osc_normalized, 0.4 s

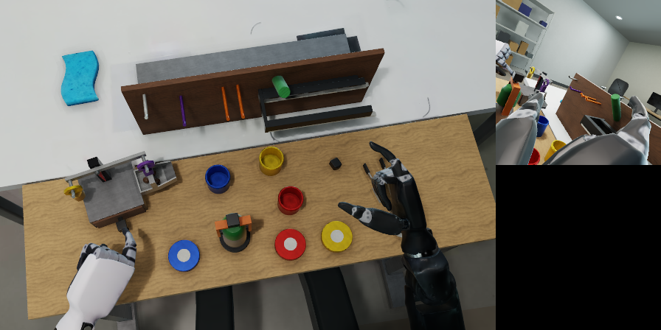R 399 -140 205, 38 89 24, 77 -45 45, 92, tips 6 75 176, 8 181 181, -6 95 121, -25 98 124, -43 98 120. L 376 268 88, 81 6 -58, 38 -81 44, 42, tips 4 109 164, 5 174 168, 14 112 108, 34 115 106, 51 120 104. Camera 182 60 1021, 31 -4 -95, -13 -99 0

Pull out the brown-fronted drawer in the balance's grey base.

[0.000, 0.000, 0.000, 0.000, 0.000, 0.000, -1.00, 0.000, 0.000, 0.000, 0.000, 0.000, 0.000, 0.000, 0.000, 0.000, 0.000, 0.000, 0.000, 0.000, 0.000, 0.000, 0.035, 0.000, -0.046, 0.386, -0.184, -0.184, 0.15, 0.000, 0.000, 0.000, 0.000, 0.000, 0.000, 0.000, 0.000, 0.000, 0.000, 0.000, 0.000, 0.000, 0.000, 0.000]
